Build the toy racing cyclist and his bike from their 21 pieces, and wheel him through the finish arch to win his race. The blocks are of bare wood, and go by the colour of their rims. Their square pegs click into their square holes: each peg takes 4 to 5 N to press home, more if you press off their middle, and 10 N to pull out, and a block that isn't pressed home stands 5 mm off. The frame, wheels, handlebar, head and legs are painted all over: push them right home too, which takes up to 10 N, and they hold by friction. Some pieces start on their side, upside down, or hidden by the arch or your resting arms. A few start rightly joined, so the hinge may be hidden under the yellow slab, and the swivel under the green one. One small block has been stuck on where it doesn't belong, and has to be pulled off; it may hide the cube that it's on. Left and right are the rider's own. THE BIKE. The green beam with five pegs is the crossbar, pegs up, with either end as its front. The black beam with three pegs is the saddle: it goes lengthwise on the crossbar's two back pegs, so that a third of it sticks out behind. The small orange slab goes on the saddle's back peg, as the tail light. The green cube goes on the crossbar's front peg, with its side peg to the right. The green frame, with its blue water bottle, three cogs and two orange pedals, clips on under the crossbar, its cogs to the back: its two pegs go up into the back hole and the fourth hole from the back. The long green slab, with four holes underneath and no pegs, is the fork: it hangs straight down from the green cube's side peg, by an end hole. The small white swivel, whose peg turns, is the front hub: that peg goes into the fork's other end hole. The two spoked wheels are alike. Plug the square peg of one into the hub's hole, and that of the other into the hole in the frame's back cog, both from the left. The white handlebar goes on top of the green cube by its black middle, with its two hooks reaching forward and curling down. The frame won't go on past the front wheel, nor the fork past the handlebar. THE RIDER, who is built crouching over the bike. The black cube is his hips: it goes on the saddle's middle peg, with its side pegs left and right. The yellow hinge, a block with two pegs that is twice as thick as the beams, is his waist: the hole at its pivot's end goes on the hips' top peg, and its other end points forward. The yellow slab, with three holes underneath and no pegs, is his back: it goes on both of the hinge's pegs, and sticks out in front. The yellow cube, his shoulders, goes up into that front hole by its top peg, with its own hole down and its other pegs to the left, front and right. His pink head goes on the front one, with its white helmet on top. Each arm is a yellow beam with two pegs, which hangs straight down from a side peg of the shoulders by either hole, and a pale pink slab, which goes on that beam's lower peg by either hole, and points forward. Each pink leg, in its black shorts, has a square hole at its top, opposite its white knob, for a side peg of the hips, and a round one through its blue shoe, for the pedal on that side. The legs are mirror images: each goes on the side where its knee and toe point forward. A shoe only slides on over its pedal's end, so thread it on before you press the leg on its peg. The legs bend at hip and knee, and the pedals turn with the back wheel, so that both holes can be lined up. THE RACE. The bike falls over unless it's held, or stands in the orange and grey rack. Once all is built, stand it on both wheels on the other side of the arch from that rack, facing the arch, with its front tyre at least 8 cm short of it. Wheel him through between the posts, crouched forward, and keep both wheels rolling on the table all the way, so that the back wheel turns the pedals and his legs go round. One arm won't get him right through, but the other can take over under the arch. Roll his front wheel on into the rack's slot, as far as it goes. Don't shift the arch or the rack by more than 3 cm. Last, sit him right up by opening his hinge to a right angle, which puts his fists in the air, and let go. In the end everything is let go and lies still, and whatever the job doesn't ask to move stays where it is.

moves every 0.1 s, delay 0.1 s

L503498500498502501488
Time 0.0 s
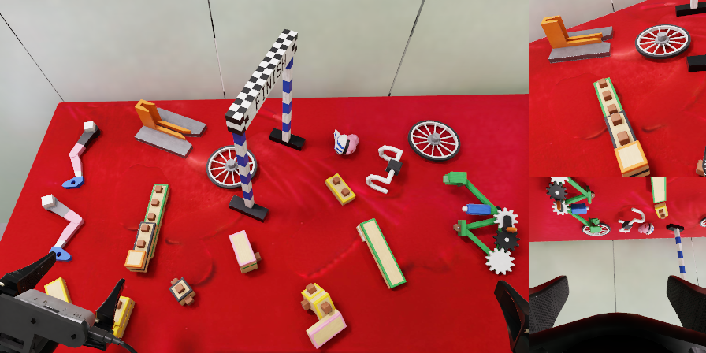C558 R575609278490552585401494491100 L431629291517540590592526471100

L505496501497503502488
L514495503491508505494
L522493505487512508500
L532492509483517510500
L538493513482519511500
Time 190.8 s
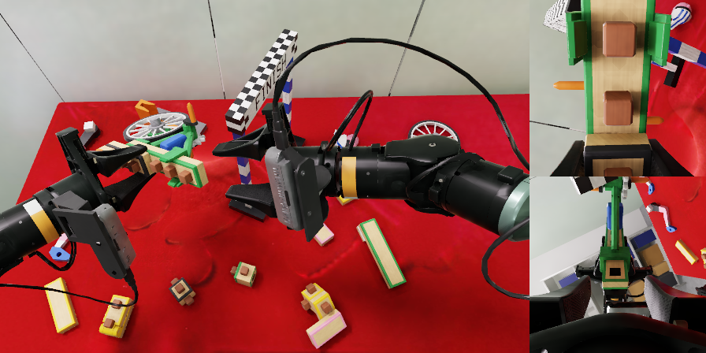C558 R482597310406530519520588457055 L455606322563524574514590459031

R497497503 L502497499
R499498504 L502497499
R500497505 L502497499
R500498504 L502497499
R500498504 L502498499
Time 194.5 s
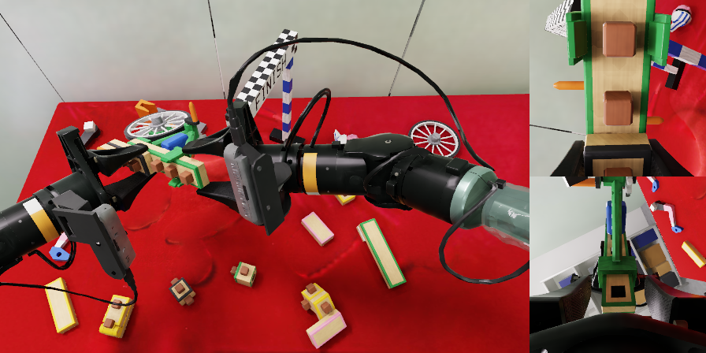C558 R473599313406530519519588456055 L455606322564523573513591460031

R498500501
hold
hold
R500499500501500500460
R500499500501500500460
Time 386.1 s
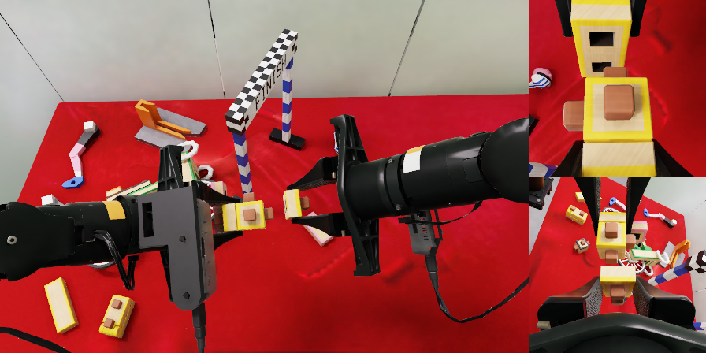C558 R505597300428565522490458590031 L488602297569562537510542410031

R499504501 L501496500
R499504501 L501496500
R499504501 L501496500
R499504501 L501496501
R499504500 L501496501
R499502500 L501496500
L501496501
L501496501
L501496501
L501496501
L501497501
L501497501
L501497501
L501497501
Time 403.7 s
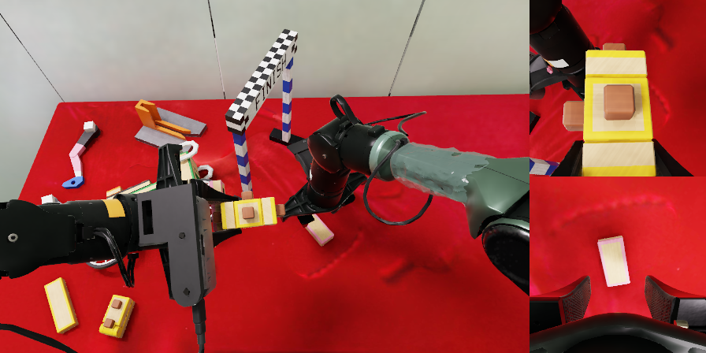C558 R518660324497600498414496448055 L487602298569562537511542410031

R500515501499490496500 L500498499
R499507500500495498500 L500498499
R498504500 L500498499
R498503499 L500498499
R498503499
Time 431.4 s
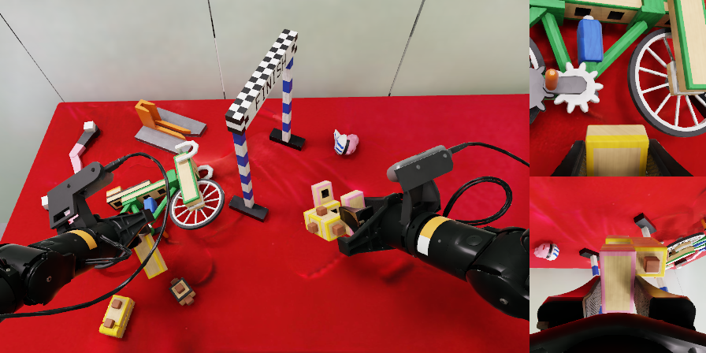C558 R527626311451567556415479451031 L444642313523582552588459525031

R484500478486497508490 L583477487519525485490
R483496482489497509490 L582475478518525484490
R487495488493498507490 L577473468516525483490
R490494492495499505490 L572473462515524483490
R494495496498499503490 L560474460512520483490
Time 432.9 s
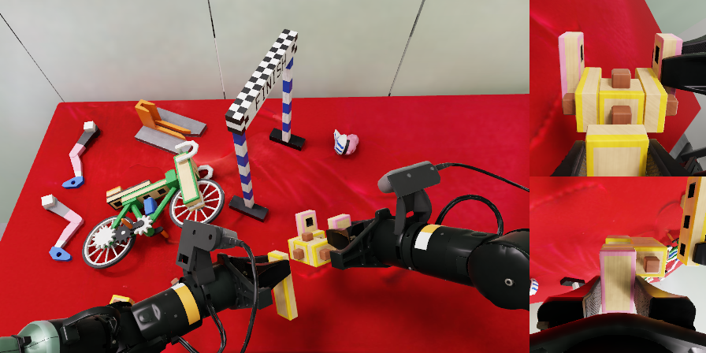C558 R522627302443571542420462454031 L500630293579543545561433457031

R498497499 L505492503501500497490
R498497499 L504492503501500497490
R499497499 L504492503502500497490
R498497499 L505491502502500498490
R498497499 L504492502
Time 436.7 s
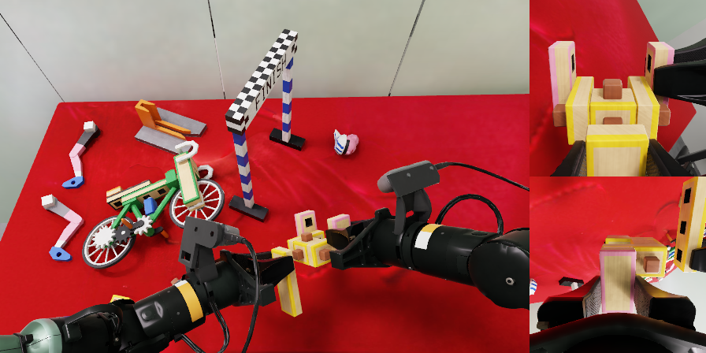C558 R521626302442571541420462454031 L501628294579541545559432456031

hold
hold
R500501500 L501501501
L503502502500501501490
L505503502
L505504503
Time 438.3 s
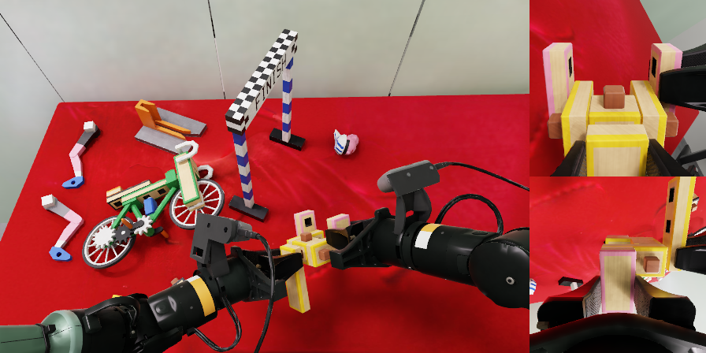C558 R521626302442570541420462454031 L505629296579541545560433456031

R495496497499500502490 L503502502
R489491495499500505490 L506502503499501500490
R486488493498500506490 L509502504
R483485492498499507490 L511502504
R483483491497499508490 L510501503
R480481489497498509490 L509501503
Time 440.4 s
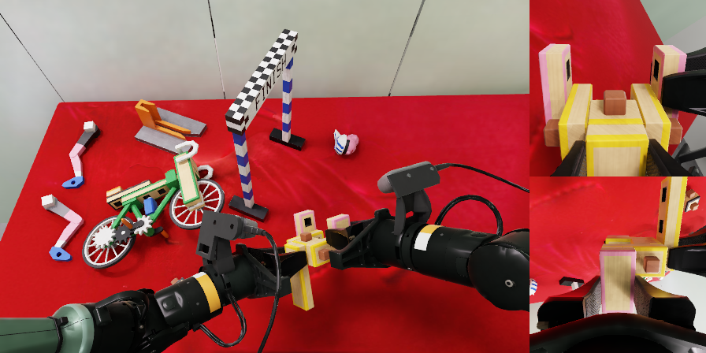C558 R521627302442570542420462454031 L506630297580541544559433456031

R498499498499499500490 L500500500
R498500498
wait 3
R500500500500499499519
R500500499500499500519
R500500500500499500515
hold
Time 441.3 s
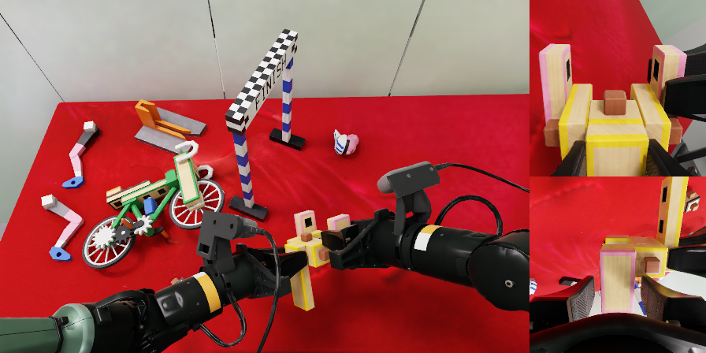C558 R521627302442570542420462454048 L506630297580541544559432456031

hold
hold
R503499498
R504496496
R509489492
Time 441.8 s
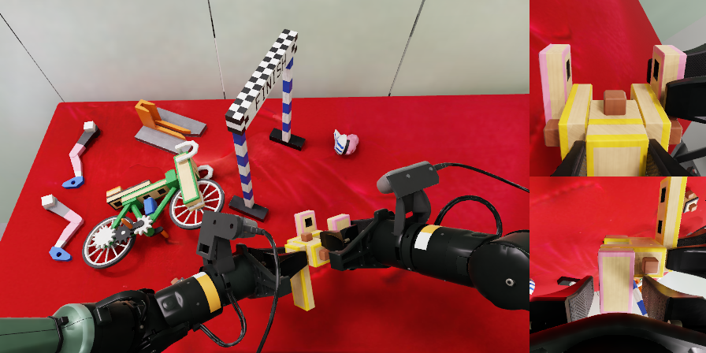C558 R521626302442570541421461453049 L507630297580541544559432456031

R513483490
R511482495500502501500 L501503494500502502490
R507483501500503502500 L502505488500504503490
R497490519501507504500 L504510474500509505490
R489495535502509506500 L507515461500514507490
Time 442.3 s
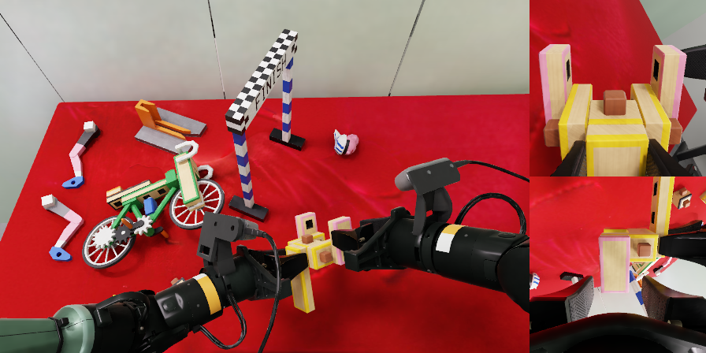C558 R524620301441569542420460454049 L507631295581542542558432455031

R486503555504514506521 L506516457501515507490
R486511568505517505521 L504515460501514507490
R491520576508519502510 L502511473501510505490
R496524579510520501500 L500507483501506504490
R503531576511521499500 L500504491500503502490
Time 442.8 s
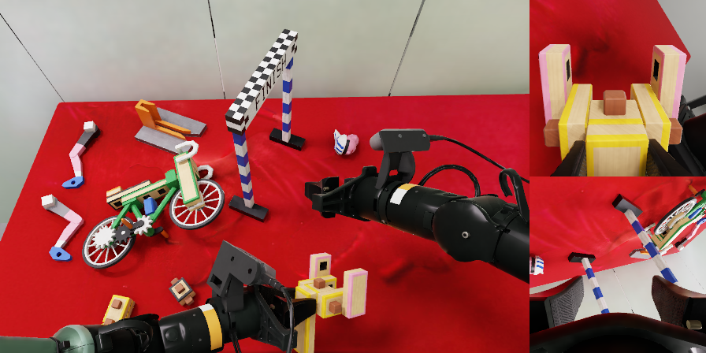C558 R518626324448564557415459468069 L510636281584547528554437445030

R508536573511522498500 L499504495
R519543566511523495500 L499503497
R527547560511524493500 L499502498
R536547548510524490500 L499502498
R541546539509524488500 L500502498
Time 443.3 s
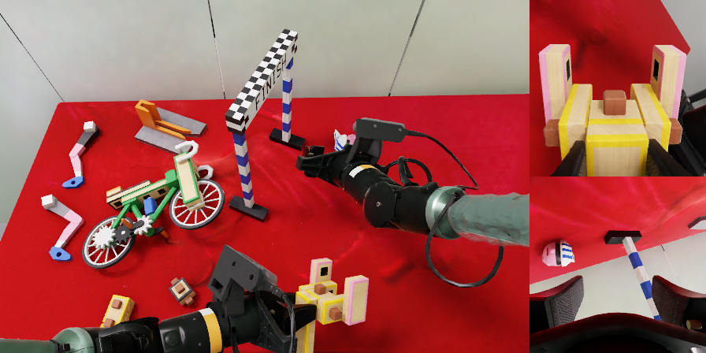C558 R523645351473557577406467492069 L510636280584548527554437444031

R538538527507520488500 L500501498
R534530519505516489500 L500501498
R523518511504511493500
R515510507503507495500
R508503504502503497500
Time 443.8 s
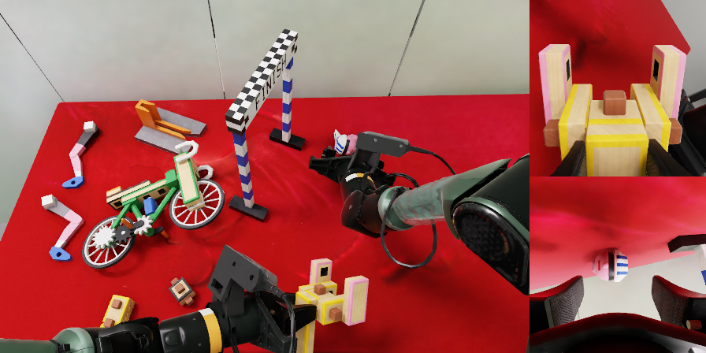C558 R535660360501554584403481513069 L509636280584548527554437444031

R503500502
R502499502
R501500501
R501500501
R501500501
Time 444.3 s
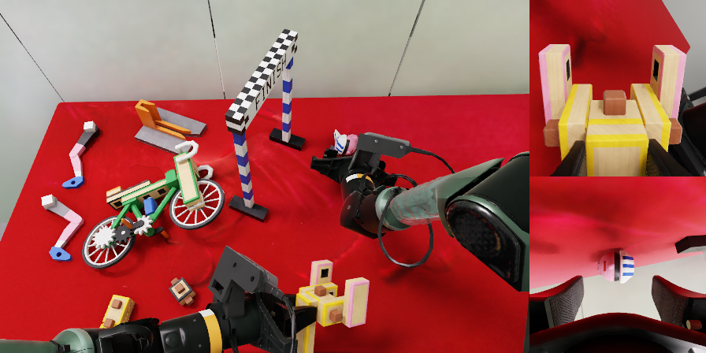C558 R536660361503553585403482514069 L510637279583548526554437444031

hold
hold
hold
hold
hold
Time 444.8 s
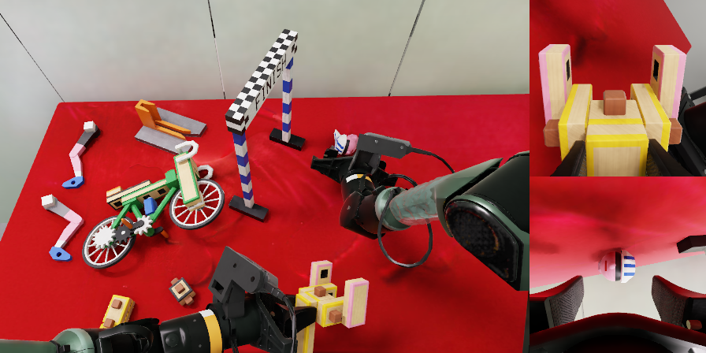C558 R536660361503552585403483514069 L509637279583549526554438444031

hold
R500501502
R499503503
R500506508
R501508513
R502510517501500501500
R502511519
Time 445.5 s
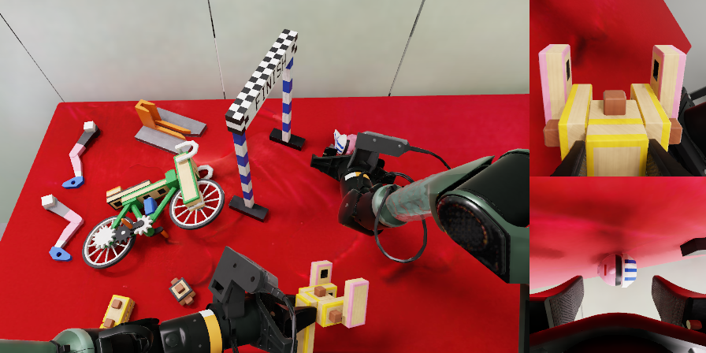C558 R537662364504552585403483515069 L509637279583549526554438444031

R501511518
R501510517
R499509512
R499507508
R498505504
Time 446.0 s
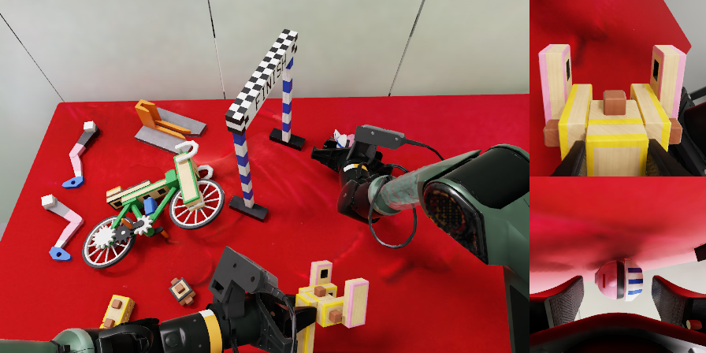C558 R538666371504550586403482515069 L509637279583549526554438444031

R498504501
R498503500
R498502499
R498502499
R498502499
R498502499
R498502499
R499501499
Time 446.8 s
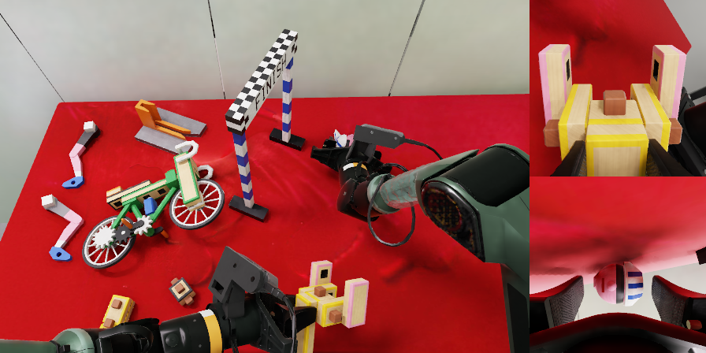C558 R538667372504551586403482515069 L509637279583549526554438444031

hold
hold
R500499500500500500460
R500499500500500500460
R500499500500500500460
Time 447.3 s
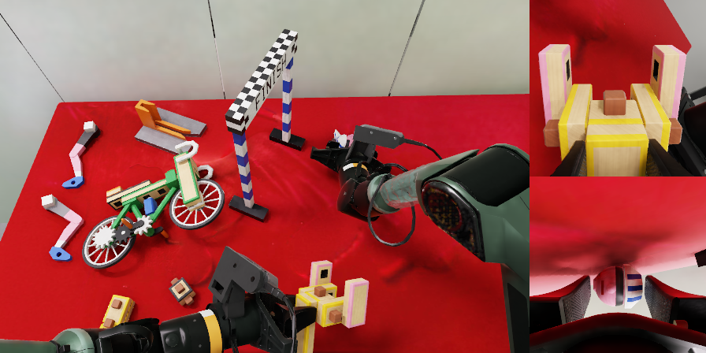C558 R537667371503552585403482514050 L509637279583549526554438444031

R500499500500500500460
R500499500500500500460
R500499500500500500460
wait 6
R500496499
R500492497
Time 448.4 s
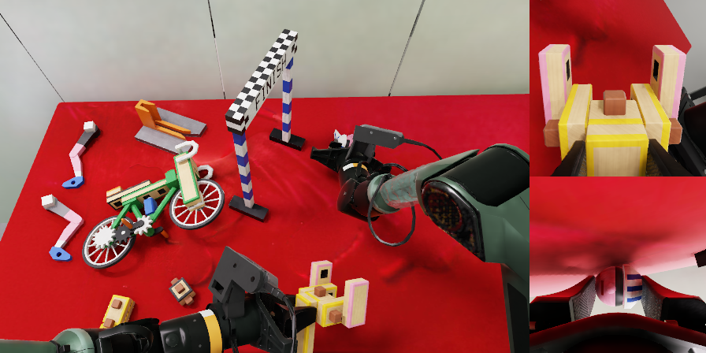C558 R537667371503552585403482514045 L509637279583549526554438444031

R499483494
R498477491499500501490
R491474485496497504490 L498500506503499502490
R482475481493494508490 L496501511505499505490
R469473471489489513490 L489502526512497512490
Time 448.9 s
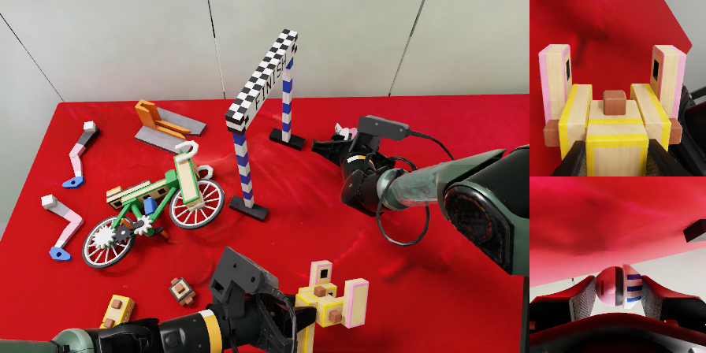C558 R535657368499554584403478513045 L509637279582550527555440442031

R460472462486485517490 L484503538516495517490
R454468449483482519490 L478502544518497523490
R452465441482480520490 L474502544518499526490
R454464433482478518490 L472501537517504527490
R457465429481478518490 L471500531515508528490
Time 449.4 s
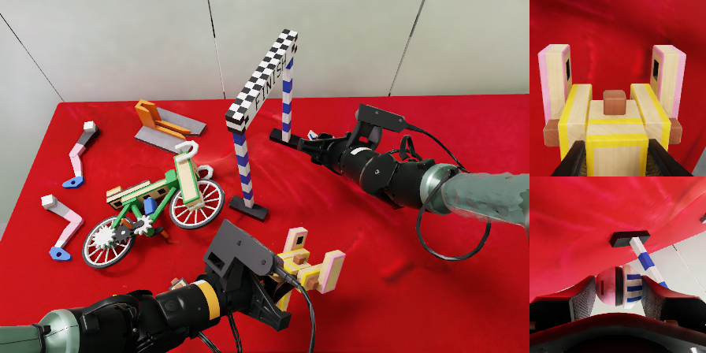C558 R521643352468565569410457499045 L501638293566563540568470433031

R459466426480478517490 L470496524514514529490
R460466425479478517490 L470493520513519529490
R462465424478478516490 L471491513510522527490
R465463423476478515490 L471489509509524525490
R471460423476479514490 L476486501506525519490
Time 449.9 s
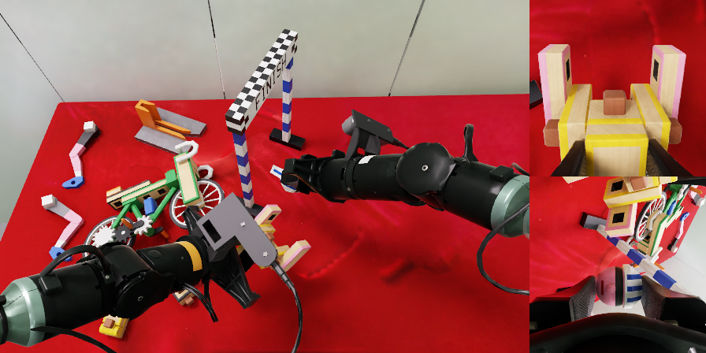C558 R504625320433568530427433488045 L488635302546580539551512415031

R477457423476479512490 L480483496503525514490
R485460428479480509490 L486478490502527509490
R491464433480482507490 L491475486502529506490
R493474450485486504490 L495471483503531502490
R493483464489490503490 L497469481504531499490
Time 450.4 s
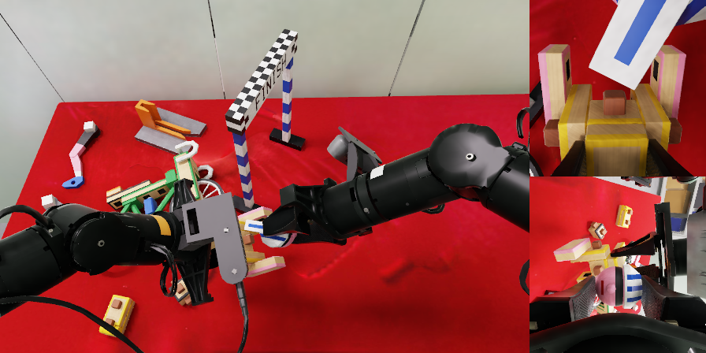C558 R500610295422563495438422489045 L482628299546584527517522404031

R490493481493494502490 L500471481504527496490
R487500492495497501490 L502474483504523495490
R487502498497499501490 L502481487502516496490
R488505500 L502487491501510497490
R491504501 L502492494499505498490
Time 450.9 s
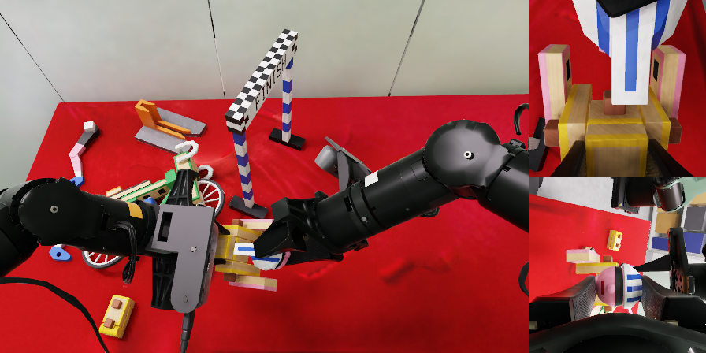C558 R497608288422561485440421489045 L481618293556581516486529405031

R493503502 L502495497498502498490
R495502502 L502497498
R495501502 L502497498
R495501502 L502497498
R496501502 L502498498
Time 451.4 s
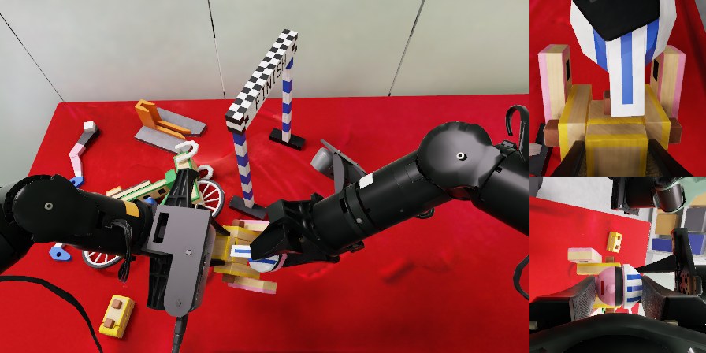C558 R496608288422561484440421490045 L481617293557581515483530406031

R496501502 L502498498
R496501502 L502498498
R496501502 L502498498
R496501502 L502498498
R496501502 L501498498
R497501501
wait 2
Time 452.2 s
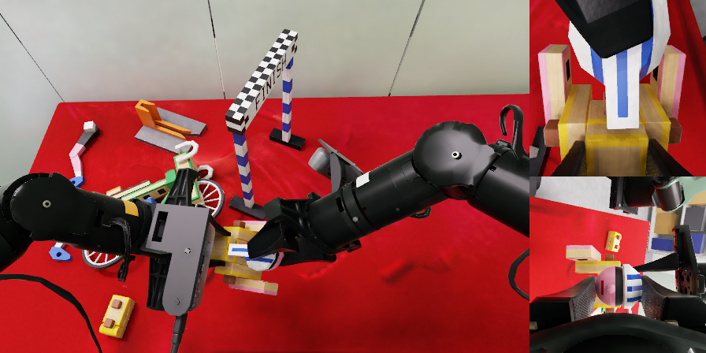C558 R495609289422561484440421491045 L482616292558580514484528405031

hold
R498502500503500503490
R498503500507501506490
R497505500506500505490
R497503500505500503490
R497501500503499501490
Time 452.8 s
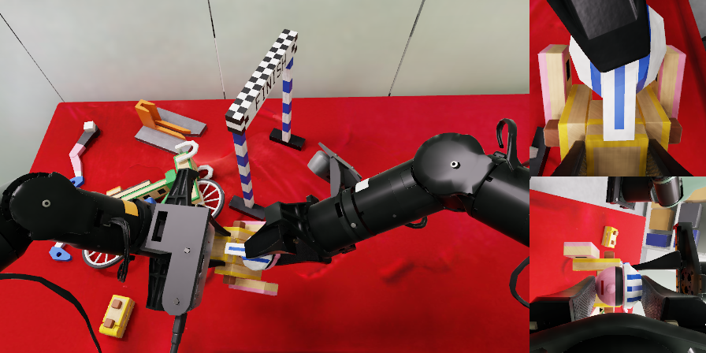C558 R494610289419557488444418488045 L482616292558580514484528405031

R497503500
R498504499
R498504500
R498503500
R498503500
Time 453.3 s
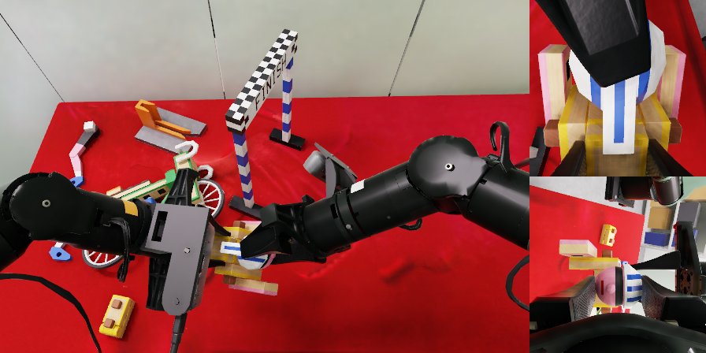C558 R493610289419557488444418487045 L482616292558580514484528405031

R499502500
hold
hold
hold
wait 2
R500502500 L502498500
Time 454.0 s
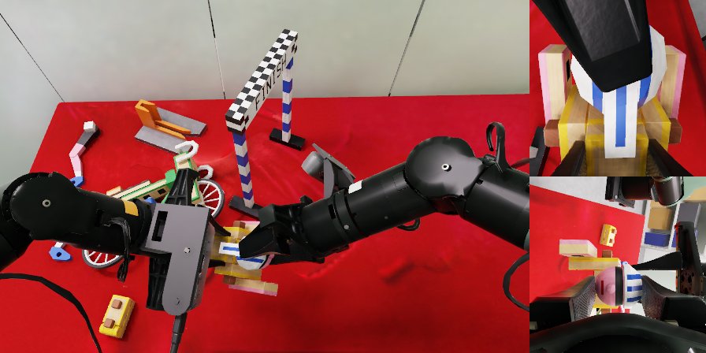C558 R492611289419557488444418487045 L482616292558580514484528405031

R499502501 L504496499500500498490
R499503502 L504495499
R498503502 L504494499
R497505504500501499490 L507491497500500496490
R495507505 L509488496500501495490
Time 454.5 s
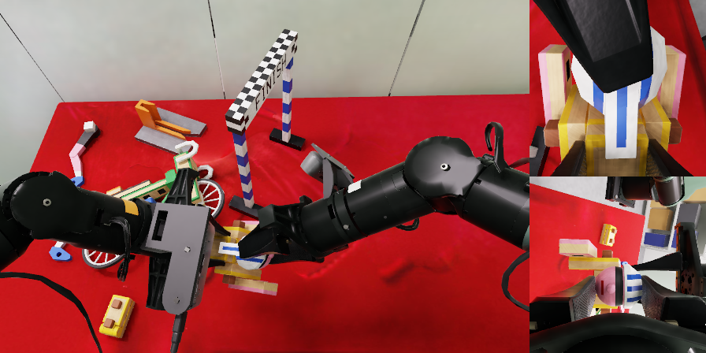C558 R492611290419557488444418486045 L482616292558580514484528405031

R493509507500502499490 L513483494500501493490
R492510509501503499490 L517479492500502491490
R494510509501503499490 L517477491500502491490
R494511510501503499490 L519474490500502490490
R495511508500503498490 L519475490501503490490
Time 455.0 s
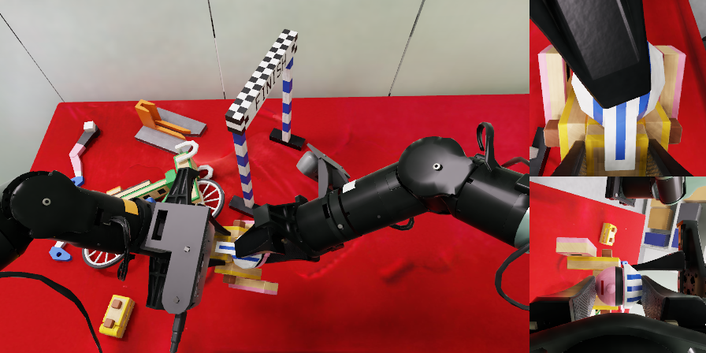C558 R491612290419557488444418486045 L482616292558580514484528405031

R495511506500502498490 L519475489502504490490
R495511508500503498490 L519475490501503490490
R496511510500504498490 L519476490499502490490
R496509511501504498490 L519475490498500489490
R495508513502505499490 L520474490497499489490
R495508511501504499490 L520474489498501489490
R495508509501503499490 L521473489499502489490
R496506506501502499490 L513483493500501493490
R498504502500501499490 L506492497500500497490
R498504502 L506493497
R498503501 L505495498500500498490
R498503501 L504495498
R499503501 L504495498
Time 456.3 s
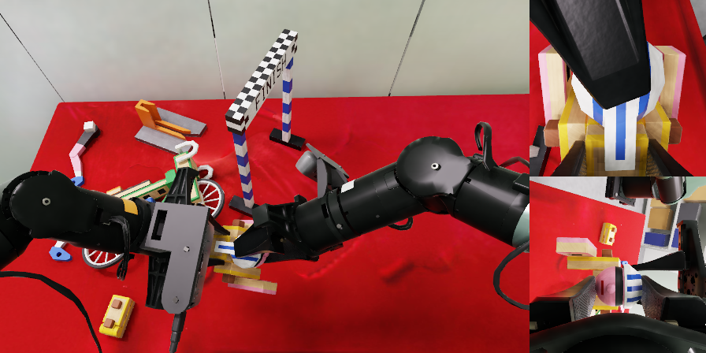C558 R490612290419557488444418486045 L481616293558580514484528405031

R499503500 L505495498
R499503500 L505495498
R499503500 L505495498
R499503500 L505495498
R499503500 L505495498
R499503500 L505495498
R499503500 L505495498
R499503500 L505495498
R499504503 L506493496
R500505505499502499490 L507491495500501497490
R499507507 L511486493499502494490
R497509509499503499490 L515481491499503492490
R497509510500504499490 L517479490500503492490
R497510511500504498490 L519476489500503490490
R497511508499503498490 L519476489501504491490
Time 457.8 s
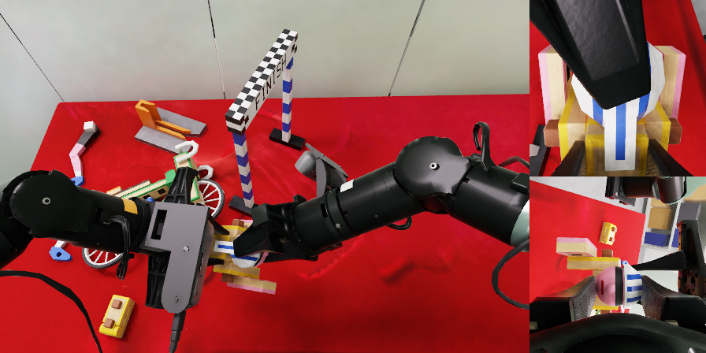C558 R490612291419557488444418486044 L481616293558580514484528405031

R497511506499502498490 L518476489503506491490
R497511508499503498490 L518477489501504491490
R498512511499505498490 L517478490499502491490
R497510513500505498490 L518477490498500490490
R497508516501506499490 L519477490496499490490
R496507513501504499490 L519476489498501490490
R496507510501503499490 L520475488499503490490
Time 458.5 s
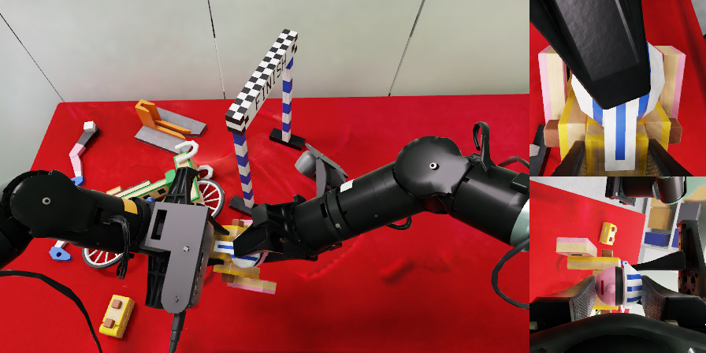C558 R490612291419557488444418486044 L481616293558580514484528405031

R498506507500502499490 L512485493500502494490
R499504503499502499490 L505494497501501498490
R500504503 L504495498
R500503502499501499490 L503497498500501499490
R500503502 L503497497
R500503502 L502497497
R500503502 L502497498
R500503502 L503497498
R500503502 L503497498
R500502501 L503497498
L503496497
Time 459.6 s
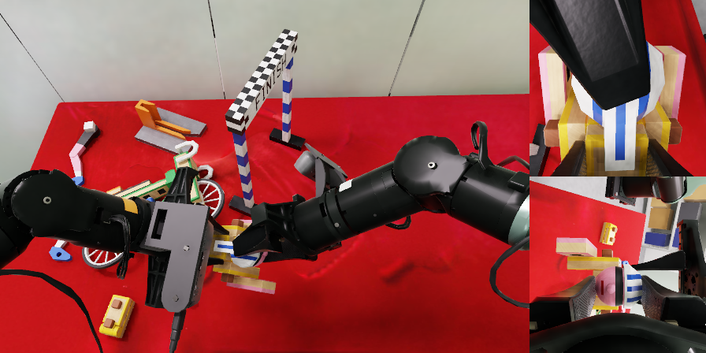C558 R490612291419557488444418487044 L481617293558581514484528405031

L503496497
L503496497
L503496497
L503496497
L503496497
R500499500500500500490 L500499499500500500490
R500497499501499501490 L498503501500499501490
R500497499 L498502501
R500498499 L498502500
R500498499 L498502500
R500498499 L498502499
R500498499 L498502499
R500498499 L498502499
R500498499 L498502499
R500498499 L498502500
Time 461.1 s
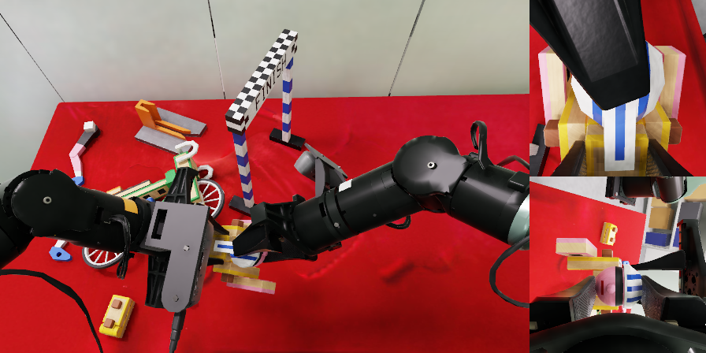C558 R490612291419558488444418487044 L481617293558581514484528405031

R500498499 L499502500
R500498499 L499502499
R500498499 L499502499
R500498499 L499502500
L499502500
L499502500
L499502500
L499502500
L499502499
L499502500
L499502500
L499502500
